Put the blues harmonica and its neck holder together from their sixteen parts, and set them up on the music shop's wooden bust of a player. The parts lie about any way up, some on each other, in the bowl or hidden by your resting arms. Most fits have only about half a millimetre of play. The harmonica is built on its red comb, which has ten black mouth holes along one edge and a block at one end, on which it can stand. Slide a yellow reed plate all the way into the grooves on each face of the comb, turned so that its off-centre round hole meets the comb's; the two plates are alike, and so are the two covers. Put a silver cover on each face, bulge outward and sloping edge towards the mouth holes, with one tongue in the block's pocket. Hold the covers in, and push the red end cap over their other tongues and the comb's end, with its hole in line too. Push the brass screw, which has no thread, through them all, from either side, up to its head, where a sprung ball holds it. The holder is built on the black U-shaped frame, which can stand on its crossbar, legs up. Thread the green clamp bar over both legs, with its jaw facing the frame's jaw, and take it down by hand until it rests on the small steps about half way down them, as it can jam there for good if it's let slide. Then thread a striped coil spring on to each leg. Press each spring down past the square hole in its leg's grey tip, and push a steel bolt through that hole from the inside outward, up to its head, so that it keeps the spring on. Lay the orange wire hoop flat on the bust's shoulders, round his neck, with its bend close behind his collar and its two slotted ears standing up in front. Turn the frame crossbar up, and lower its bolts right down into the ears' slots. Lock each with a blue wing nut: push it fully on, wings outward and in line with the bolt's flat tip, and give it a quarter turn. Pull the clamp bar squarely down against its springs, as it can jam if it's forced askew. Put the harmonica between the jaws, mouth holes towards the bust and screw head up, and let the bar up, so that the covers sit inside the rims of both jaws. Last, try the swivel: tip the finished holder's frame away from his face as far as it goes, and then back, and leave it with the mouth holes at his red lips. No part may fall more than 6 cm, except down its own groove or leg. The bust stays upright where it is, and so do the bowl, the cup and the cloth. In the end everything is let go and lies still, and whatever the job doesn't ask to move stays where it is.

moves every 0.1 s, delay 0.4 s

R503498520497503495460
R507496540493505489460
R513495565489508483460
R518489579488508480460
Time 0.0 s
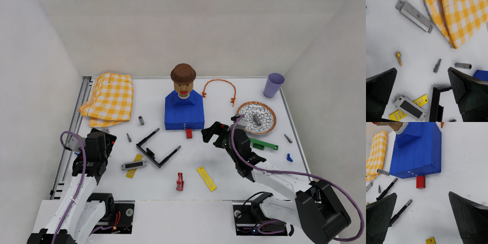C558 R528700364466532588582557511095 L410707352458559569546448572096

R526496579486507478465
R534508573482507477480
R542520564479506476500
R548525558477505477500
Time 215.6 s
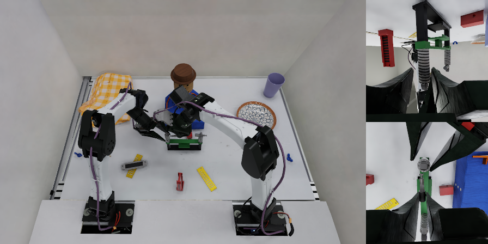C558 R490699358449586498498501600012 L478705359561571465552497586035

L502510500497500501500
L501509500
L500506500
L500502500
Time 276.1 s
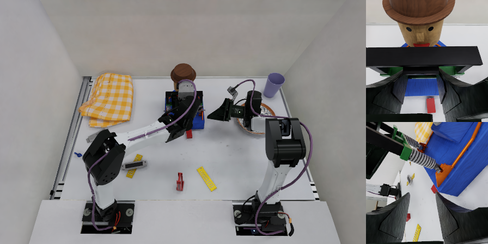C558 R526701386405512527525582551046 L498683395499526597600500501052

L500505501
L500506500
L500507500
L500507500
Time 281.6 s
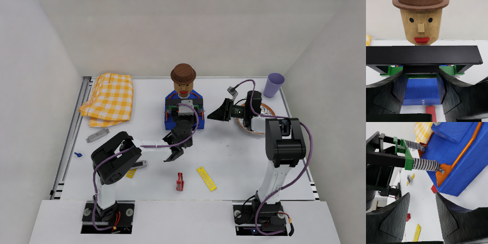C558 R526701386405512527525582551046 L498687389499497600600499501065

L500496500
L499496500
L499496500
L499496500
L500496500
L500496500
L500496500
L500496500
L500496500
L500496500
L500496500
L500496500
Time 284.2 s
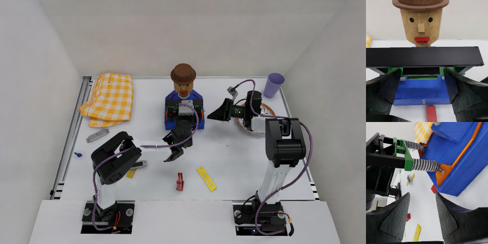C558 R526701386405512527525582551046 L498687389499497600600500501080

R573494520478559476500
R584512509474562475500
R594533492472562474500
R600546479471562473500
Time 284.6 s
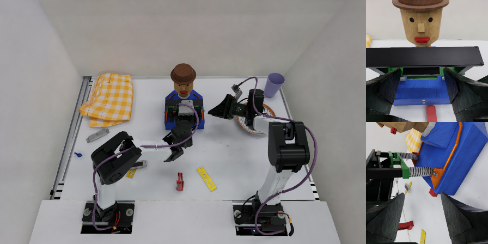C558 R530697390414522545540583537066 L498687389499497600600500501080

R601552465472560472500
R601548457475557472500
R598544448479553471500
R597540442481550470500
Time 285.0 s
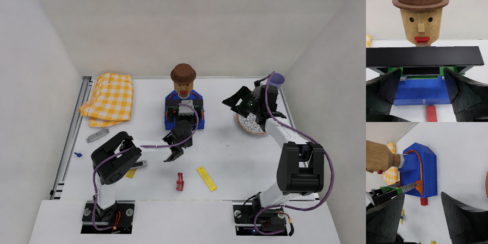C558 R551692394455546577567574494067 L498687389499497600600500501080

R593537435483547468500
R589533431485546467500
R584529425486544466500
R580525421487542465500
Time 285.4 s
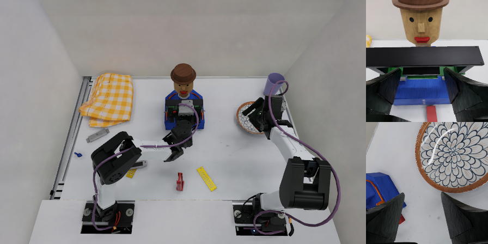C558 R575704383508568573567551446067 L498687389499498600600500501080

R571516421488539465500
R564509423490536465500
R546500446494526473500
R532495466498518480500
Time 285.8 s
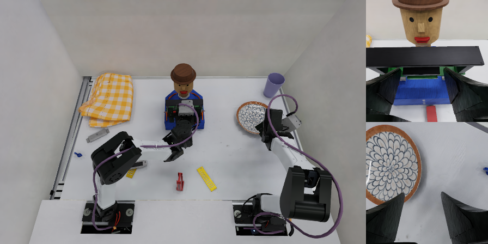C558 R597714364551569551550524417067 L498687389499498600600500501080

R520491483500511487500
R514493488501508491500
R511496488499506493500
R510497488499505493500
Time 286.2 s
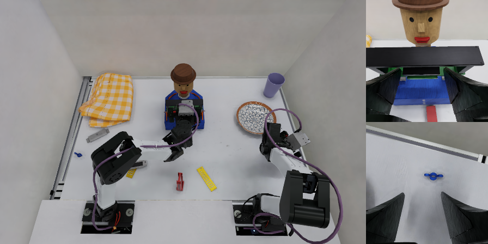C558 R610719346577558526530504405067 L498687389499498600600500501080

R508498489499505494500
R506499491499504496500
R504499496499502498500
R502500498
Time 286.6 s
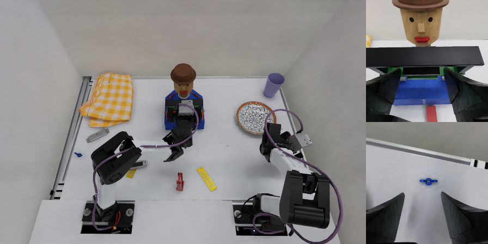C558 R613717345581553524526503403067 L498687389499497600600500501080

hold
hold
hold
hold
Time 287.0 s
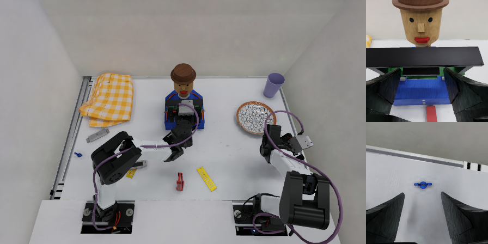C558 R614717342584550520522502402067 L498687389499497600600500501080

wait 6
R502503501501499500500
R504506503
R505506503
R504505506
R503505506
R502507506
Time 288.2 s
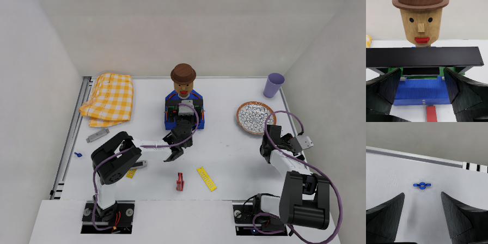C558 R615717342585549520522501402067 L498687389499497600600500501080

R502508505
R501508505
R501508505
R501507505
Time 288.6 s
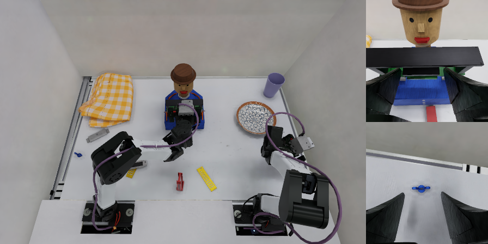C558 R617718342586548520521502402067 L498687389499497600600500501080

R502507505
R502508505
R501508505
R501508505
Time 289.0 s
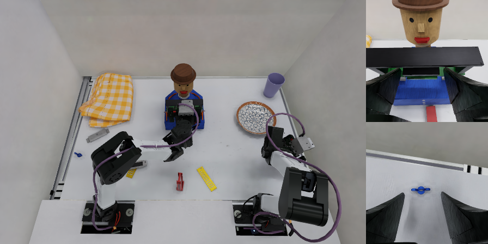C558 R618719342586548519521502402067 L498687389499497600600500501080

R501508506
R502508505
R502508505
R502507505
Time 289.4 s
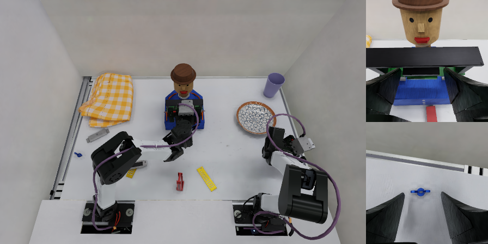C558 R619721342586548519521502402067 L498687389499497600600500501080

R501507506
R501507506
R501508506
R502508505
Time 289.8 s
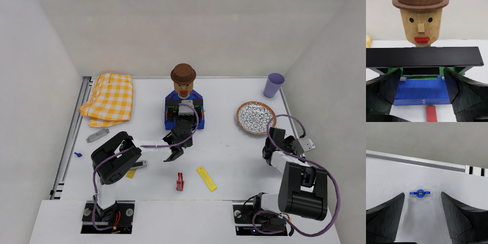C558 R620722342586548519521502402067 L498687389499497600600500501080

R501506505
R500505505
R499503506
R498503505
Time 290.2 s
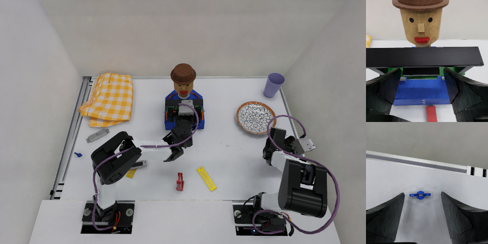C558 R620724342586548519521502402067 L498687389499497600600500501080

R498503504
R498503504
R499503504
R499502503
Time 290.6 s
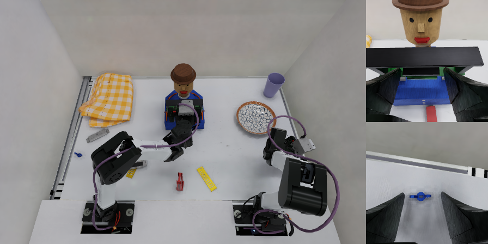C558 R621724343586548519521502402067 L498687389499497600600500501080

R500500502
hold
hold
hold
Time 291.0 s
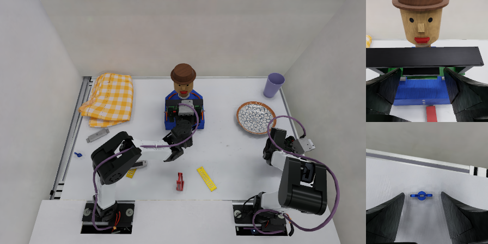C558 R621725343585549520522502403067 L498687389499497600600500501080

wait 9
R500499501501501499460
R500499501501501499460
R500499501501501499460
R501499501501501499461
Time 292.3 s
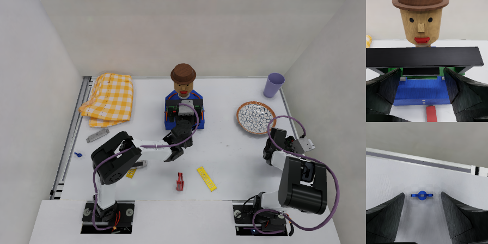C558 R620725344584550521523502403067 L498687389499497600600500501080

R501499500501501499461
R501499500501501499461
hold
hold
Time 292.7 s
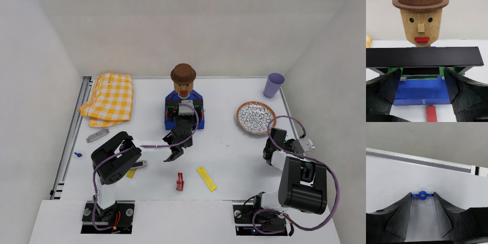C558 R620725344584550521523502403039 L498687389499497600600500501080

hold
hold
hold
hold
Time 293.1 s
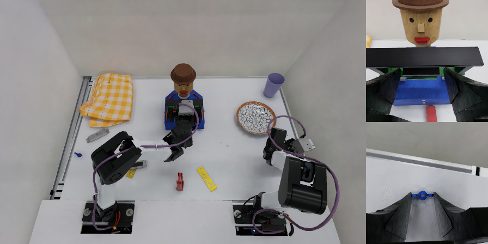C558 R621725344584549521523503403039 L498687389499497600600500501080

hold
hold
hold
hold
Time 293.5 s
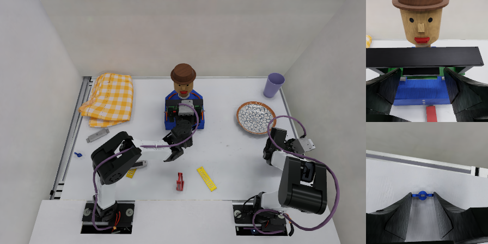C558 R621725344585549521522503402039 L498687389499497600600500501080

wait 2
R499490499 L500501500500500500460
R499478499 L500501500500500500460
R490466517502496506490 L500501500500500500460
R482455537506492512490 L500501500500500500460
R466455557508488521490 L500500500500500500460
R450465562507484529490 L500501500500500500460
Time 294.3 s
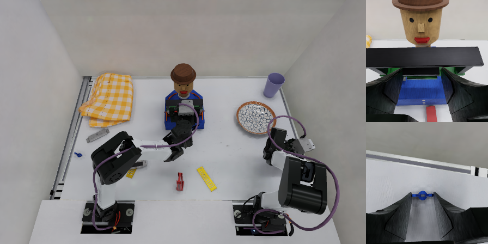C558 R621725343585549520522503402039 L498687389499497600600500501060

R435476558505482536490
R426485553502482540490
R417491546500483544490
R410492542499484546490
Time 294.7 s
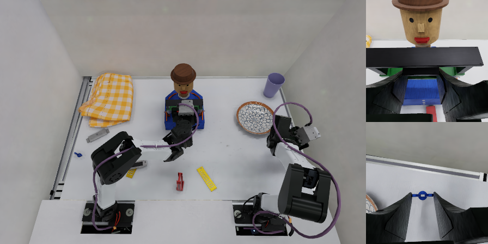C558 R618709356581552529525514404039 L498687389499497600600500501052

R404496537497486548490
R400497533495488549490
R396500527492490551490
R394500523490491552490
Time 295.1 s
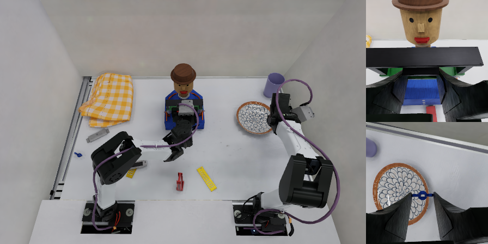C558 R602701376556570545532532411039 L498687389499497600600500501052

R392504516487493552490
R391506512485494553490
R394509506482495551490
R399508502480495549490
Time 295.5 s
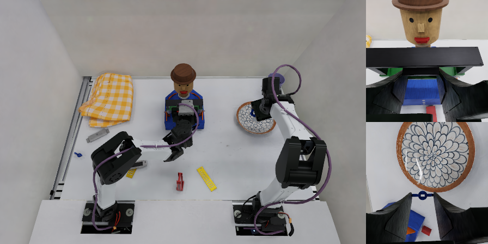C558 R577701390519586548525543413039 L498687389499497600600500501052

R415503498483496540490
R428498495488497531490
R451488495493498521490
R468482499498498515490
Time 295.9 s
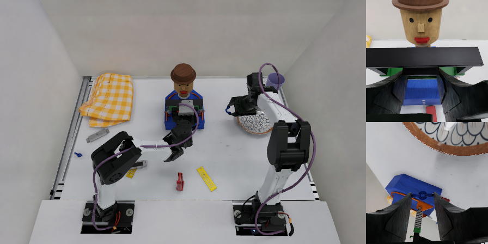C558 R550708396479591537510539409039 L498687389499497600600500501052

R481484499499498511490
R487486500500498509490
R487486500500498508490
R488487499500497508490
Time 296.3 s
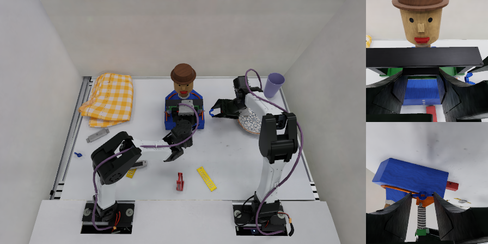C558 R533712396458587526502529404039 L498687389499497600600500501052

R489488499500497507490
R491491499500498506490
R494495497499498504490
R496499497
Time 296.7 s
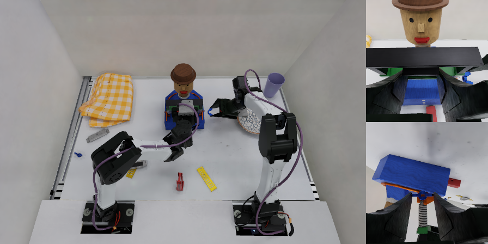C558 R532711396456586526501529404039 L498687389499497600600500501052

R498500498
R500502498
R500502498
R500502498
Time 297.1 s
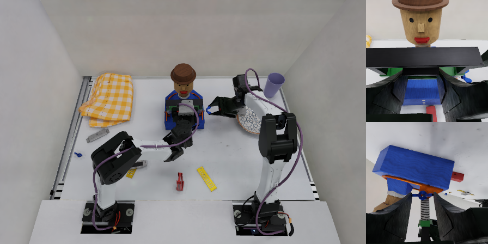C558 R529708397450583526501530405039 L498687389499497600600500501052

R500502498
R501502499
R501501499
hold
hold
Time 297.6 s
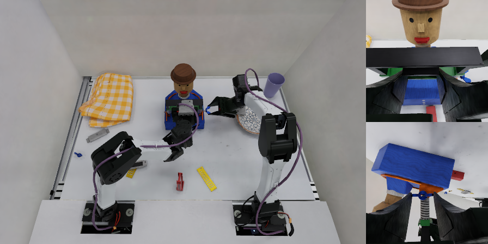C558 R529708396449583525501529404039 L498687389499497600600500501052

hold
hold
R501501501
R500501501
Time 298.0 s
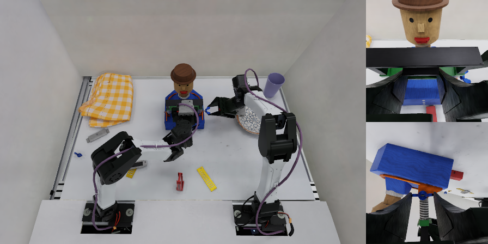C558 R529708396449583524501529404039 L498687389499497600600500501052

R499502501
R498502501
R498502501
R499502501
R500502502
R500502502
R501502502
R501501502
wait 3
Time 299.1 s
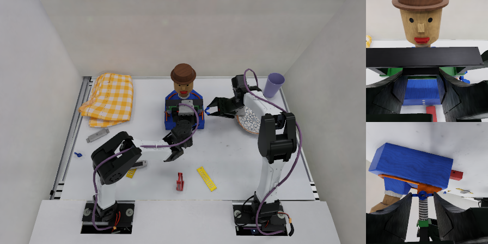C558 R528709396449583524502529404039 L498687389499497600600500501052

R499500502
R499500502
R499500502
R498499501
R497498501
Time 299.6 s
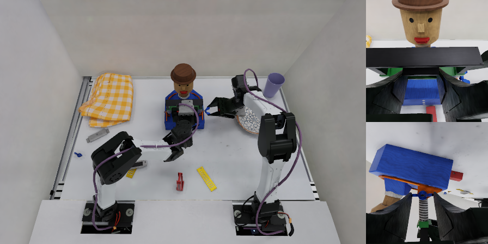C558 R528709396450583524501529404039 L498687389499497600600500501052

R497498501
R497498501
R497498501
R497498501
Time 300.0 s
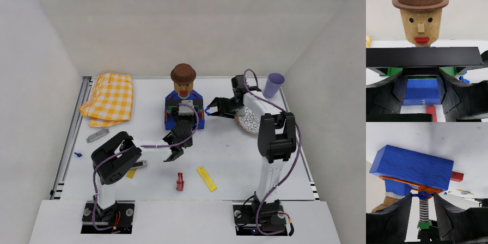C558 R528709396450583524501528404039 L498687389499497600600500501052

R496498501
R496498501
R495498501
R494497500
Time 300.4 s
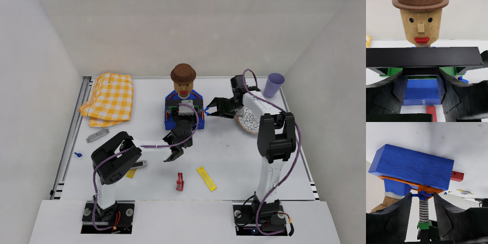C558 R527709396450583524501528404039 L498687389499497600600500501052

R494497500
R494497500
R494497500
R494497500
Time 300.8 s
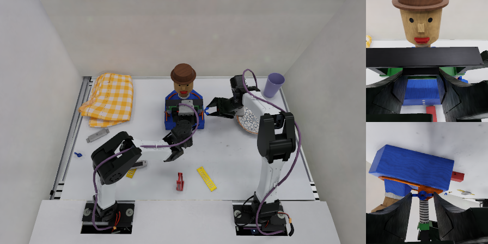C558 R527710396451584524501528404039 L498687389499497600600500501052

R494497500
R494497500
R495497499
R496498499
R497498499
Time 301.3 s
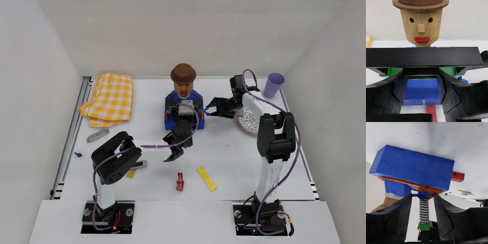C558 R527710396451584525500528404039 L498687389499497600600500501052

R497498499
R497498499
R497498499
R497498499
R497498499
R497498498
R498498498
R500500500500500500490
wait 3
R502500500
R505499501
R505499500
R505498500
R503498499
R501497498
R501497498
R500497498
R500497498
R499497498
R499497498
R499497498
R499497498
R499497498
R499497498
R499497498
R499497498
R500497498
R500497499
R499498498
R499498499
R502497499
R505498500
R506497500
R507497500
R505497499
R503497499
R504497499
R504497499
R504497499
R504497499
R504497499
R504497499
R503497499
R503498499
R503499500
R504500501
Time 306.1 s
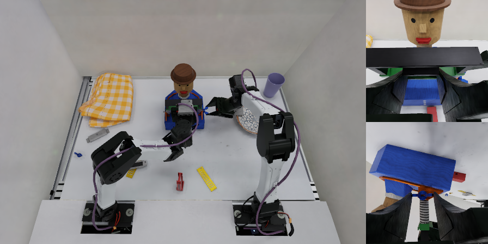C558 R527709397452584525500529404039 L497687390498497600600500502052

R503501500
R503501500
R503500501
R503500501
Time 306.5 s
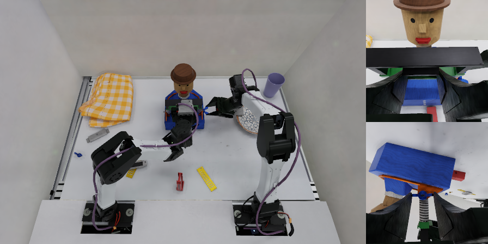C558 R527709396451584525500529404039 L497687390498497600600500502052

R503500501
R502500501
R502500501
hold
hold
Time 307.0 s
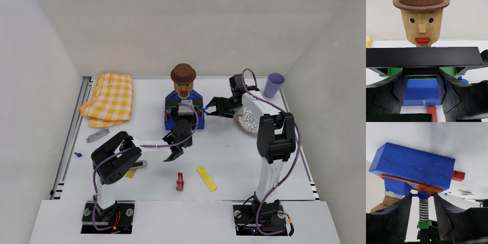C558 R527709396451584525501529404039 L498687390499497600600500501052

R500500501
hold
R498500501
R498500501
R497500501
R496500501
R495499501
R494500501
R493499501
R492499500
R492499500
R493499500
R492499501
R492499500
R493499501
R493499501
R496499501
R498499502
R499499502
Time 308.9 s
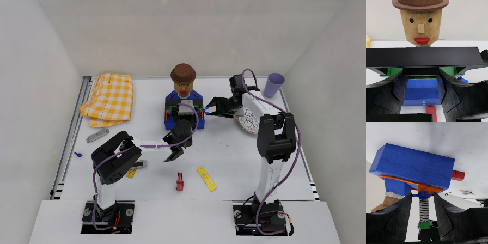C558 R527709396451584524500528404039 L498687390499497600600500501052

R499499502
R499499502505500501490
R499499502509500501490
R499498503516500501490
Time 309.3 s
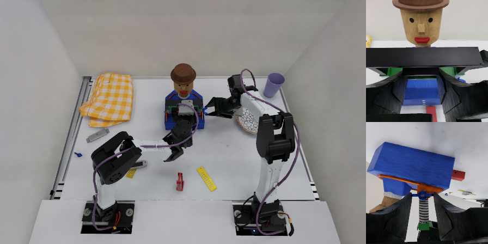C558 R525709396452584524500528404039 L498687389499497600600500501052

R500498502521500501490
R500498503525500501490
R500498504526500502490
R500497504527499502490
R500497504527499502490
R500497504528499501490
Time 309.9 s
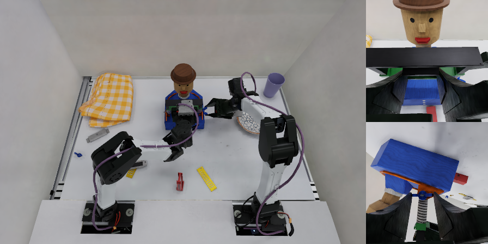C558 R525709396452580535500540408039 L498687389498497600600500502052

R500496504529499500490
R500496504529499500490
R500496503530499500490
R501496503530499500490
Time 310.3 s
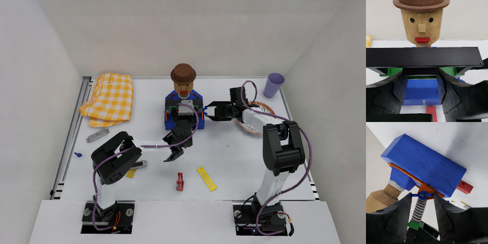C558 R525709396451569553498560420039 L498687389498497600600500502052

R501496503531499499490
R501495503531499499490
R501495503532499500490
R500495503532499500490
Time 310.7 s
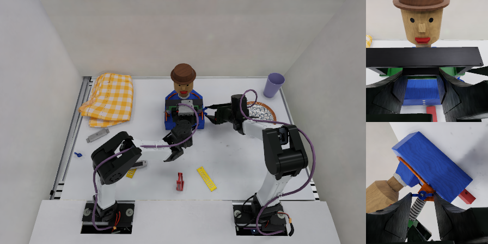C558 R525709397451555568497577436039 L498687389498497600600500502052

R500495503533499501490
R500495502532500500490
R501495501533501500490
R503495499532501500490
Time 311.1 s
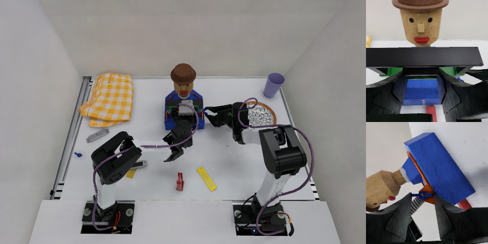C558 R526708397451538579498590456039 L498687389499497600600500501052

R504495498532502500490
R505495497525502500490 L503500498
R506496496517503499490 L503500498
R506496496511503499490 L504499498
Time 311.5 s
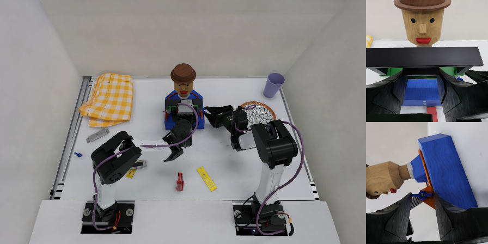C558 R525708398450516585498598480039 L497687390498497600600500502052

R506497496508503499490 L504499498
R506497496507503500490 L503499498
R506497496507503500490 L503500498
R506497496506503500490 L503500499
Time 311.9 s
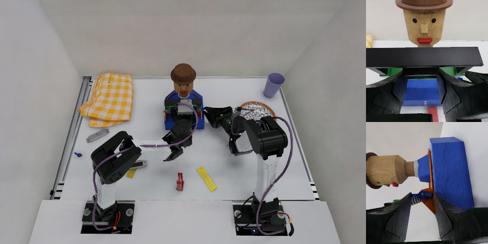C558 R524708399449501586497600498039 L497687390497497600600500503052

R505497497506502500490 L502500499
R504496498505502500490
R503496499504501500490
R503496499503501500490
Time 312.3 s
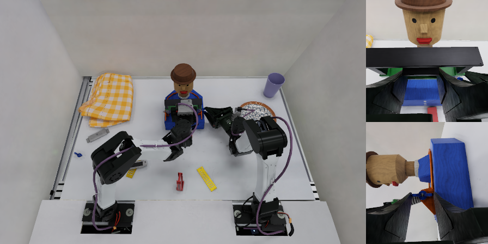C558 R524708398450499586498600500039 L497687390498497600600500502052

R502496499
R502496500
R501496500
R501496500
